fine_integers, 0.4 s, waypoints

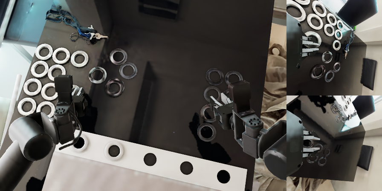R 439 -184 131, 58 33 -74, 49 -87 1, 30. L 383 282 42, 65 14 -74, 21 -98 0, 13. Camera 185 3 968, 25 6 -97, 22 -98 0
43891,-18358,13053,-26872,-7154,-10304,2998,38350,28201,4222,-28466,-3068,-10914,1295

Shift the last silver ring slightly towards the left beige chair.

45336,-6736,6599,-26395,-7089,-9660,3020,38357,28203,4147,-28469,-3074,-10929,0
